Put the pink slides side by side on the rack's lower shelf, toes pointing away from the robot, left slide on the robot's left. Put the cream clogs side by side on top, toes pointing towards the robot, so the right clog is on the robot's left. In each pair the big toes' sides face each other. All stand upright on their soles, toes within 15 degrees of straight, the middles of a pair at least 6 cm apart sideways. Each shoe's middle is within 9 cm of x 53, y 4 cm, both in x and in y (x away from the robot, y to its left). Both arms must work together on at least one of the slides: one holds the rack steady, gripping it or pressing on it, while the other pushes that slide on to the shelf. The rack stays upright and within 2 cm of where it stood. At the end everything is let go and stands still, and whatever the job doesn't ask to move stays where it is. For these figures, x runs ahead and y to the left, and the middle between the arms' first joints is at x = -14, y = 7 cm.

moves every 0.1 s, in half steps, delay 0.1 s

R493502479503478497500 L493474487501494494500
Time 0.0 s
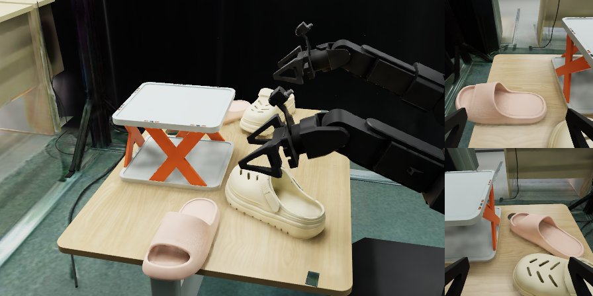C529 R538613566408534520522503597099e654625552 L511614453409536518520502598099e622625419

R484502456507456494500 L484448475501488485500
R486506444510434490500 L470402468502484491500
R481506432506420489500 L466384465501482494500
R480516427511416485500 L472400465499484494500
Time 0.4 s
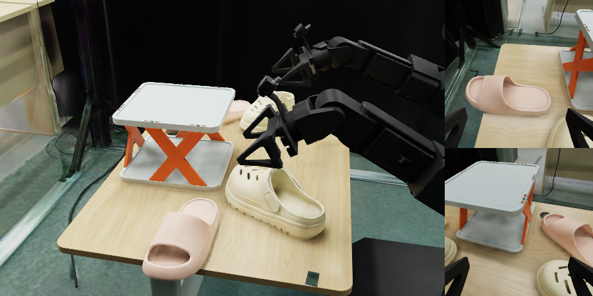C529 R536613552409538483483502598099e652622565 L509607448414550511512500599099e614625420

R477526423513414483500 L475414471499486496500
R474530420513414483500 L485448479500492500500
R472532426515416484500 L489470488499498506500
R471528433518416488500 L498492492
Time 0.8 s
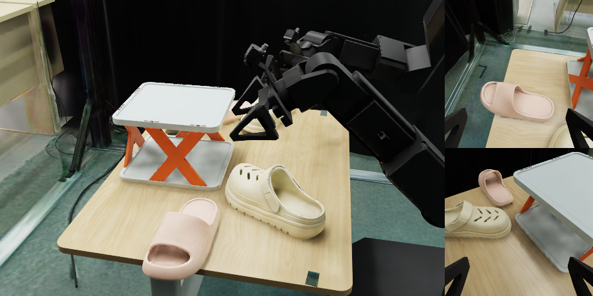C529 R534615532442548434425499566099e632610585 L505595445416554505505499600099e600623423

R472526437518416490500 L501496494
R472526437526420496500 L501496494
R469526425529422502500 L499496494
R470524402533422511500 L501496496
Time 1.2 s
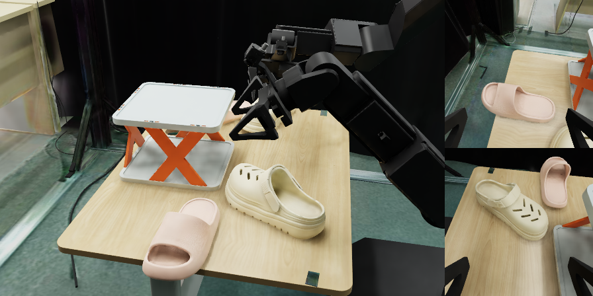C529 R532618519490562422401493507099e601594588 L505595444416554504505500600099e600623423

R468520399537426519500
R469508394532430524500
R472508408538428533500e371336418
R481504414528436527500
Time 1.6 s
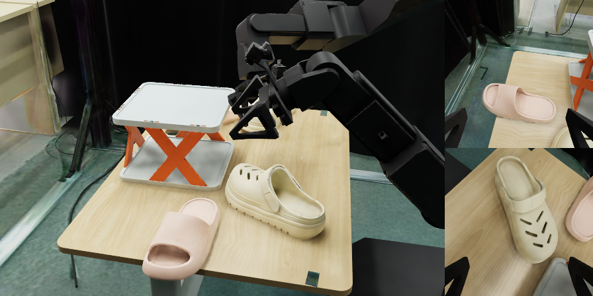C529 R525624501514579441412482456099e573575571 L505594444415553504505500600099e600623422

R486520436531444522500
R490516472518474508500
R495514503510496500500
R495506515
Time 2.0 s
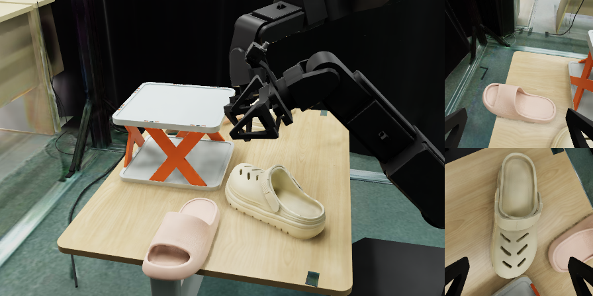C529 R523624487519589458434480428099e559555556 L505594444415553504505500600099e600623422

R495506515
R496504511
R496502509
R495502507
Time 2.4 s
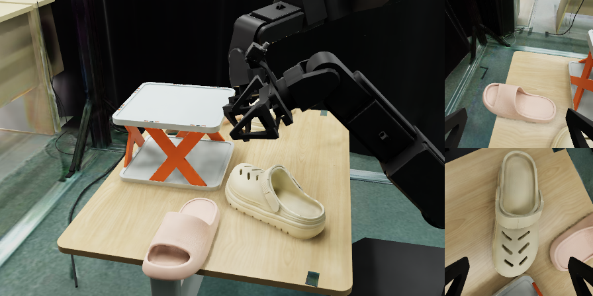C529 R522625488519589458433480428099e559555556 L505594444416553504505500600099e600623422

R497502507
R499502504
hold
hold
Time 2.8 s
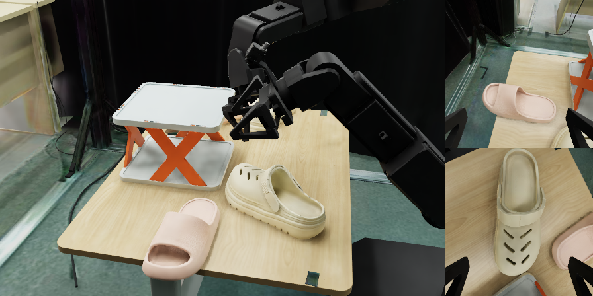C529 R522625489519589459432481429099e560556556 L505594444416553504505500600099e600623422

hold
R505526487
R511554475
R522586462
R532596448
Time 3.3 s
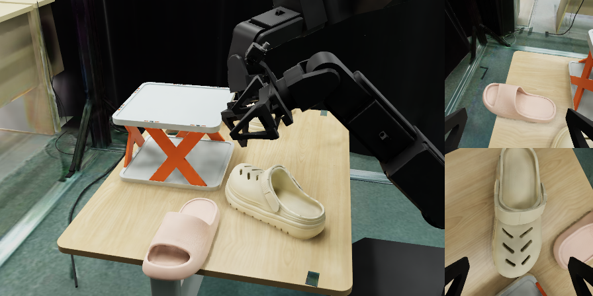C529 R522631489517589458432480430099e560559555 L505594444416553504505500600099e600623422

R527582447
R520568459
R513560466
R517562468
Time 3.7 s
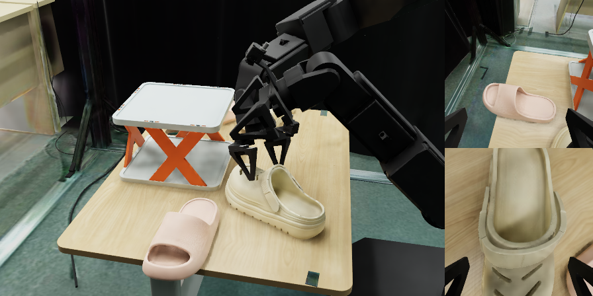C529 R525647481518589458432481429099e561568546 L505594444416553504505500600099e600623422

R515538474500498500471
R511514483500498498471
R503500493500498500484
R501500494502500500484
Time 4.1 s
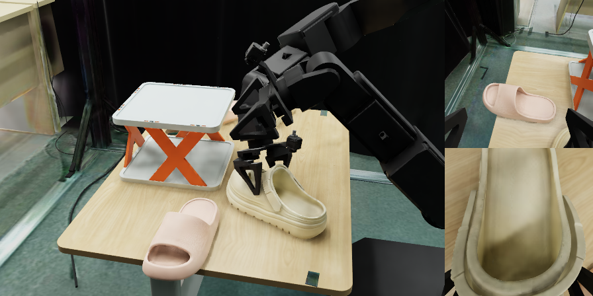C529 R527653478518589458432480429087e562571542 L505594444416553504505500600099e600623422

R503500493502498500484
R505474493
R507448492
R510420488
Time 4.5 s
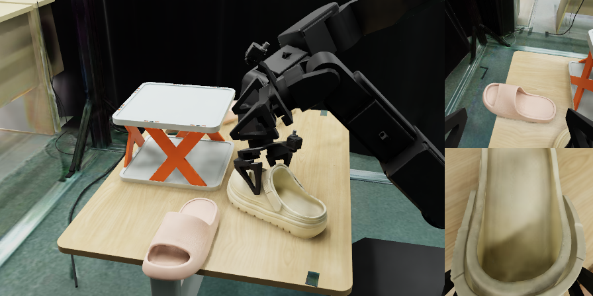C529 R528652478520590461432484429087e562570543 L505594444416553504505500600099e600623422

R501396485493498504490
R493422487491498506490
R497462484491498504490
R504488491e497490503
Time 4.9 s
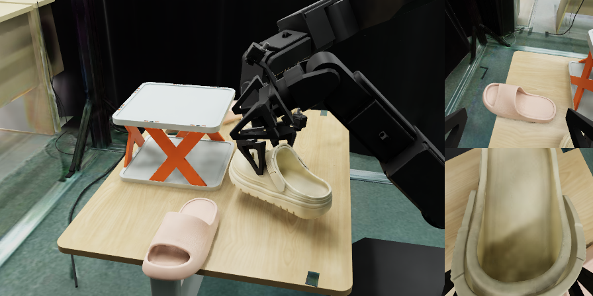C529 R528639477518590460432482429087e561567547 L505594444416553504505500600099e600623422

R503490493e497490503
R500494502
R494490501
R499490496
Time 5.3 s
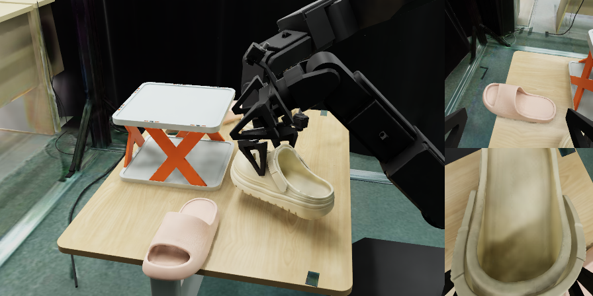C529 R529639477519589459432482429087e561567547 L505594444416553504505500600099e600623422

R501492496
R500494498
R500496498
hold
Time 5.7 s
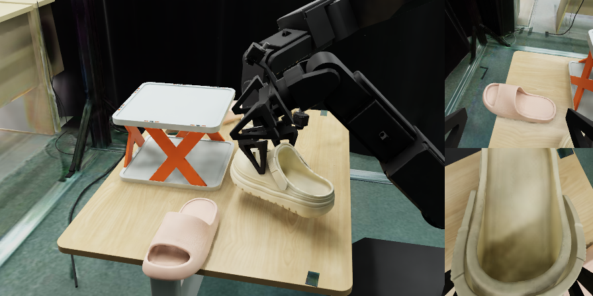C529 R529638476519589459432481429087e561567548 L505594444416553504505500600099e600623422

hold
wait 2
R509480523500508500490
R517458548500518500490
R515432579494530499490
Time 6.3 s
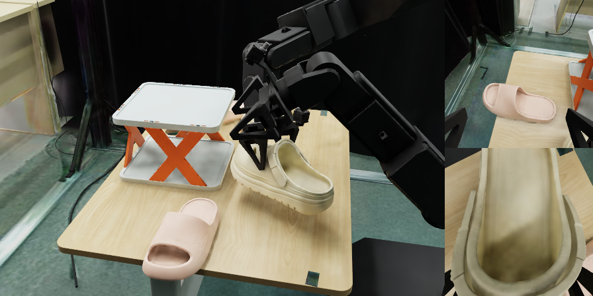C529 R529635479516590460429482431087e563568552 L505594444416553504505500600099e600623422

R521424594494538499490e569570608
R508410590490548502490e552498626
R487412611503554503490
R470420617511562504490
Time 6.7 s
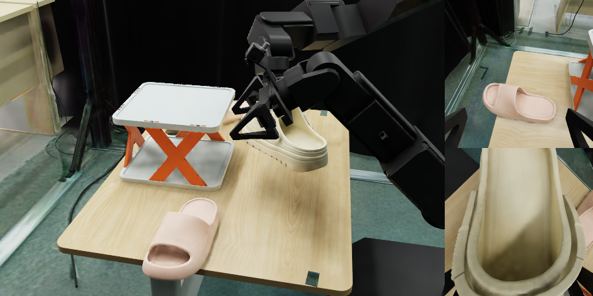C529 R532617496504587451411481459087e574575574 L505594444416553504505500600099e600623422

R466428589509570502490
R469438554504568501490
R463438537500568502490
R448438542498572502490
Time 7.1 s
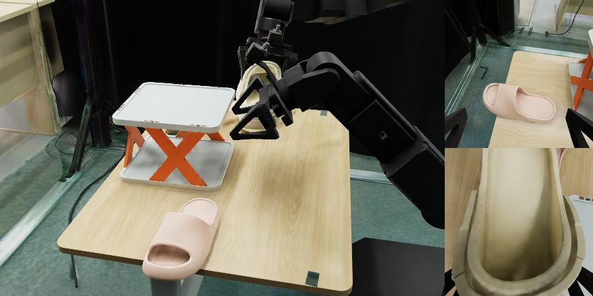C529 R522603515479590461402483512087e580563592 L505594444416553504505500600099e600623422

R438436553501574504490
R428454555500574502490e490476500
R421464550501574504490e479472486
R417488549504576501490
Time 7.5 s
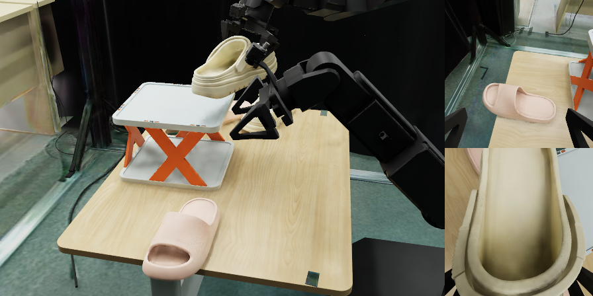C529 R508591526460589478425483564087e580562593 L505594444416553504505500600099e600623422

R416512539502576498490
R414532527500576498490
R408540530502578498490e439484417
R413558531501574496490e439480407
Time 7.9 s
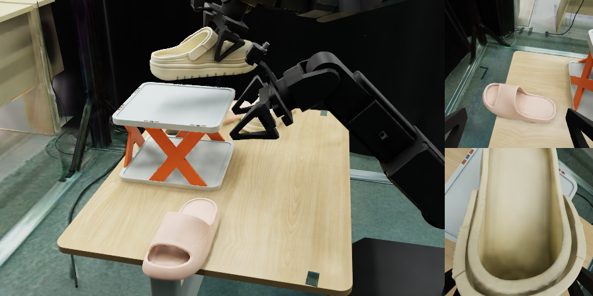C529 R492592536454589503473482595087e573560584 L505594444416553504505500600099e600623422

R416566537505570495490
R446578526505546495490
R473584518505526495490
R493568514503512495490
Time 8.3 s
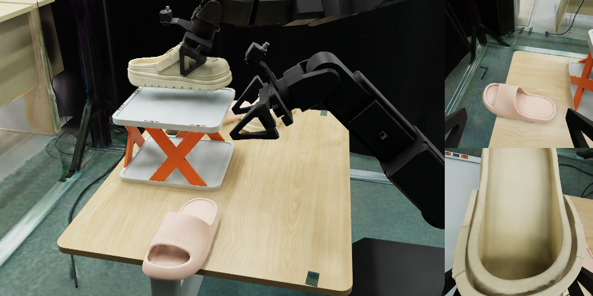C529 R477602539458589520511483598087e564559568 L505594444416553504505500600099e600623422

R503560514503506493490
R505536503
R503516493
R502512491502500500514
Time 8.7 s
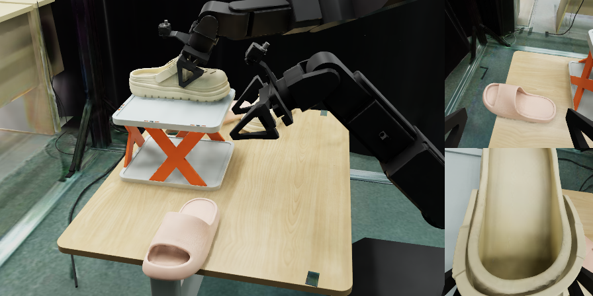C529 R477609543461589522515482597087e564561565 L505594444416553504505500600099e600623422

R500510492502500500514
R500508490502498500512
R501506494
R502506502
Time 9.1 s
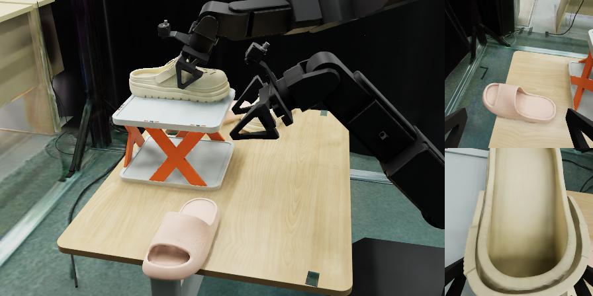C529 R477609541460589522514482597099e564562565 L505594444416553504505500600099e600623422

R501506504
R503506503
R502506502
R502504500
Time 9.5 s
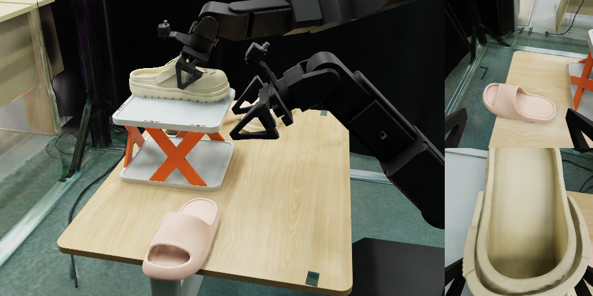C529 R477610541460589523514482597099e564562564 L505594444416553504505500600099e600623422

hold
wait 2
R513470493
R526440486
R529404473
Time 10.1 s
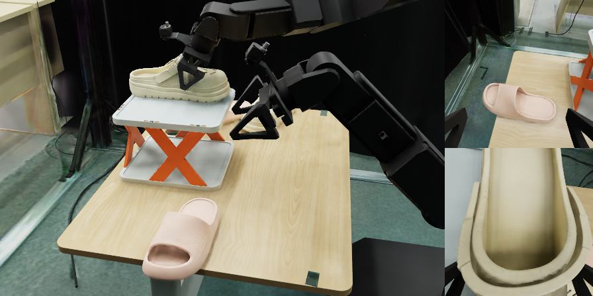C529 R480609541464590524516481597099e564561565 L505594444416553504505500600099e600623422

R531382475499496506500
R535402490499478506500
R543440501499460506500e531454583
R565490535490442500500e567478627
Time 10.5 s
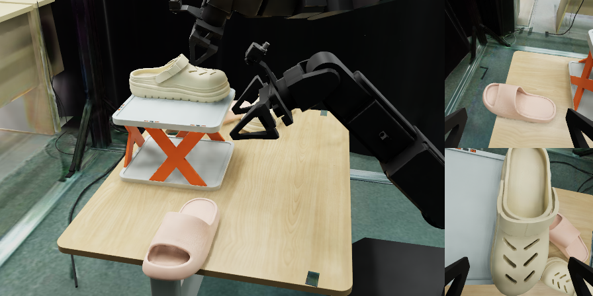C529 R486592536460590519506482598099e567555574 L505594444416553504505500600099e600623422

R577512561492422502500
R585530571481418498500
R588552573479414490500
R580568577484416491500
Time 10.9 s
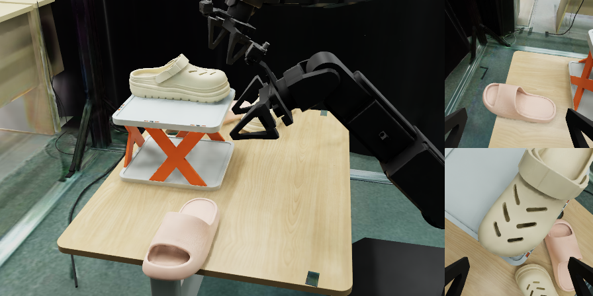C529 R502597544461591485447492584099e582554597 L505594444416553504505500600099e600623422

R568578594486424493500
R562604595492432493500
R552620599497442495500
R548592578498444492500
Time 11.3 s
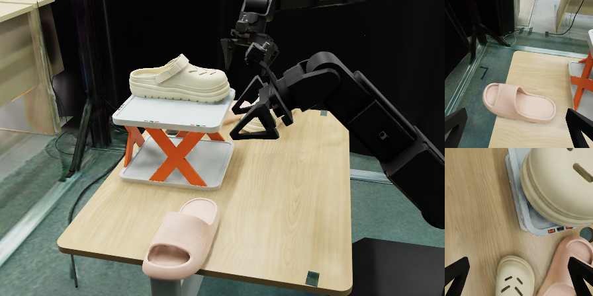C529 R517614557482589458406497534099e592555606 L505594444416553504505500600099e600623422

R534554554501444494500
R518506517498430500500
R518480496497418503500
R531472510509396504500e433354466
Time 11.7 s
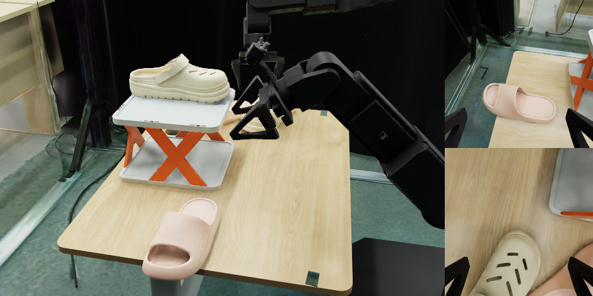C529 R526628569503589455400500493099e587556601 L505594444416553504505500600099e600623422

R542474522517384502500e447368464
R545492527514386497500e459412462
R537502510507400492500
R518506506503406495500
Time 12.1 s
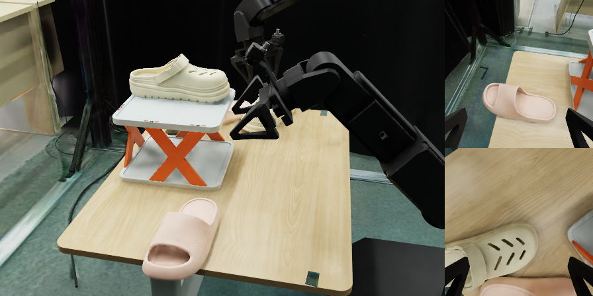C529 R530624574527592473433498426099e578535595 L505594444416553504505500600099e600623422

R510504506501408496500
R496500509501410496500
R490498510501410494500
R485502514503412495500e485510479
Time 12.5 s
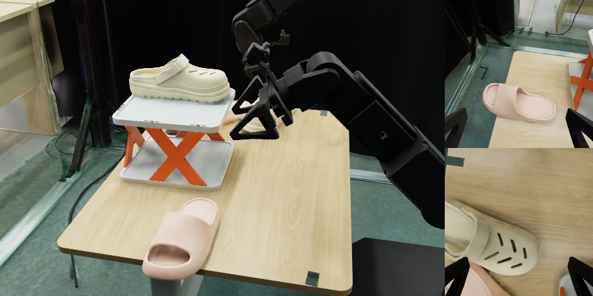C529 R533626575542591498498499400099e573533590 L505594444416553504505500600099e600623422

R481498516503414495500e489512486
R479500507499418494500
R482506504503418495500
R484500500503430497500
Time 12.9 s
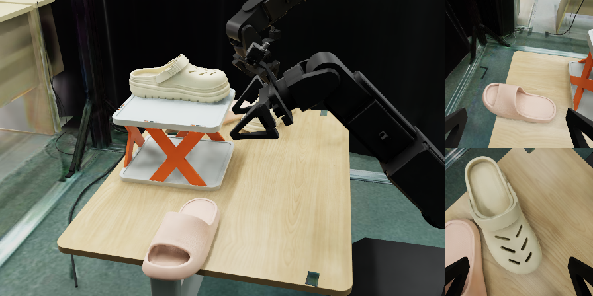C529 R530627579537589528561500421099e570534586 L505594444416553504505500600099e600623422

R488494503503444497500e500502498
R490490502502472500500e504504507
R495494485492496502500
R503500493
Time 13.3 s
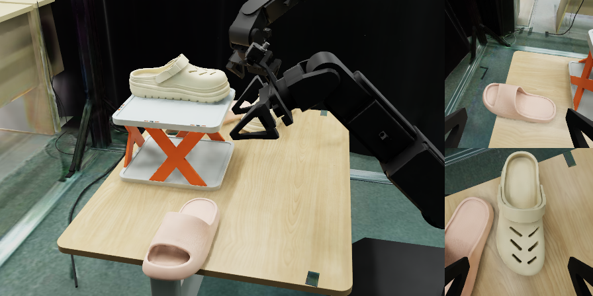C529 R527626580526587542584502445099e569534584 L505594444416553504505500600099e600623422

R505500497
R505500497
R505500497
R503500497
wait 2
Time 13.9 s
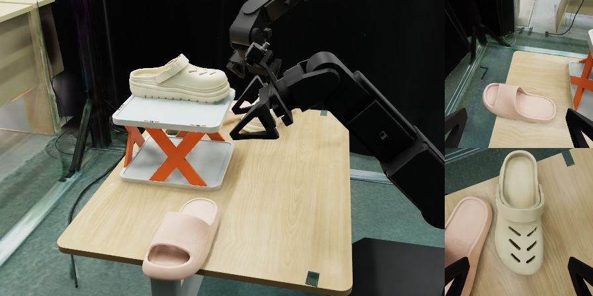C529 R527626579526588541583501445099e569535584 L505594444416553504505500600099e600623422

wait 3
R509526512
R516554527500502500500
R527580547
R529586559506504499500e516572517
R525574560508504498500e520568518
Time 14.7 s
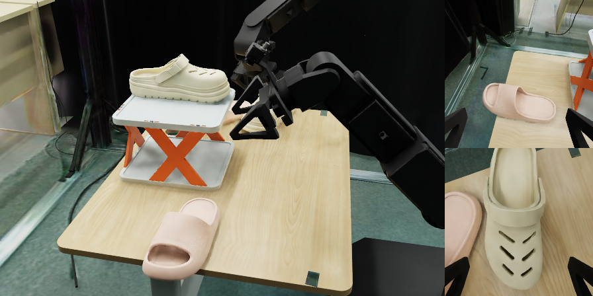C529 R531637582526589539584499446099e570541585 L505594444416553504505500600099e600623422

R522566544500508500500
R509554539
R506550538
R506534527506502501471
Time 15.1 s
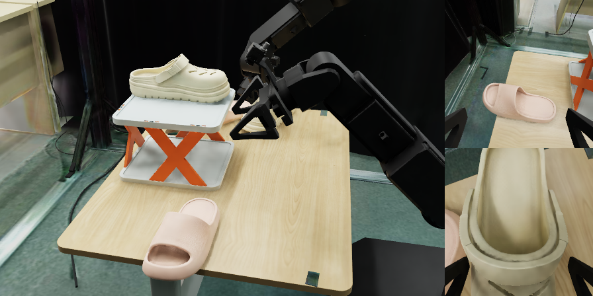C529 R536651590527589538583499444099e573551587 L505594444416553504505500600099e600623422

R501512514506500499471e506520501
R493498506504498501481e504508501
R494502501500502502481
R497500503502500502481
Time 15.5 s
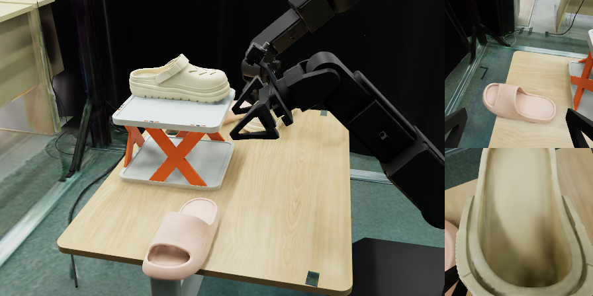C529 R537654592527588540583499445090e574555588 L505594444416553504505500600099e600623422

R495474503
R497446503
R497420503
R489400506
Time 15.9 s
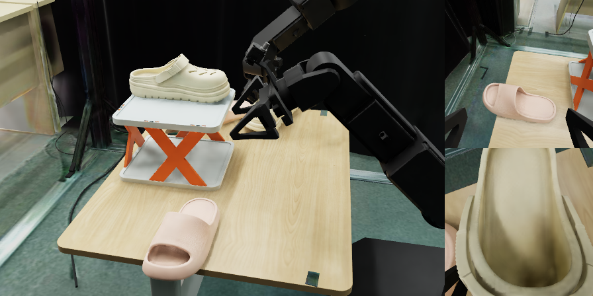C529 R538649592529587540583499444090e575552590 L505594444416553504505500600099e600623422

R487434499
R490472494
R495494495
R497496497
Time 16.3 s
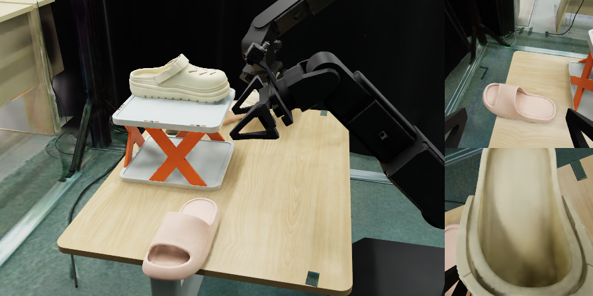C529 R536638593527588540583500444090e577544594 L505594444416553504505500600099e600623422

R497496497
R498496498
R497498497
R496498499
R498498498
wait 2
R502480481500518500490
R507462466500538500490
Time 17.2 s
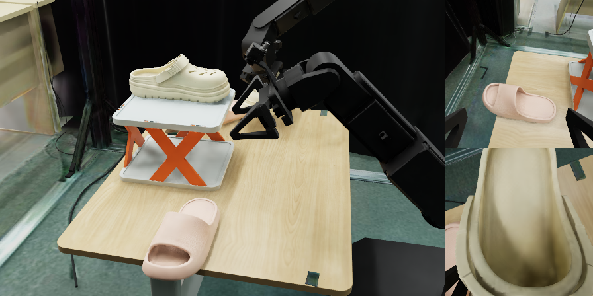C529 R537638592529587540581500441090e577544594 L505594444416553504505500600099e600623422

R512444442496556501490
R517426437497570503490e504444507
R516418435499574504490e498422500
R520416440504570501490
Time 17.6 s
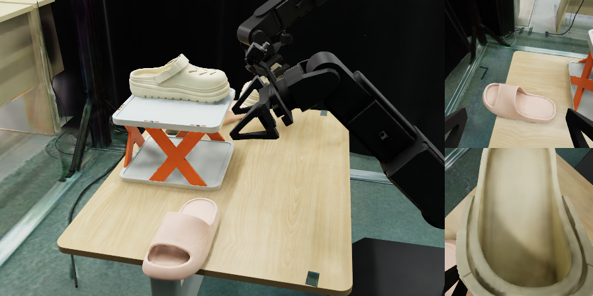C529 R540627580543588520544499410090e578539596 L505594444416553504505500600099e600623422

R527428435502572498490
R529432434498574498490e512448508
R520430442500574502490
R515428448503574503490
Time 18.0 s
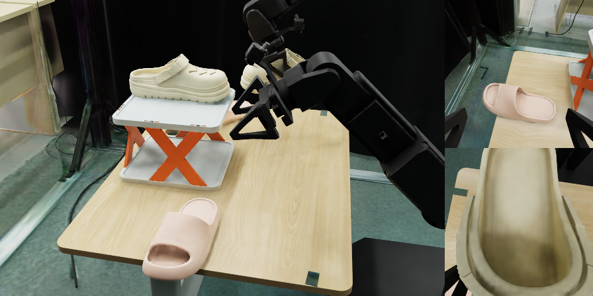C529 R544613566549587494486500401090e579528596 L505594444416553504505500600099e600623422

R511438446498576502490
R505440450497574503490e526488523
R482450457497576503490e522514524
R463456473501576504490
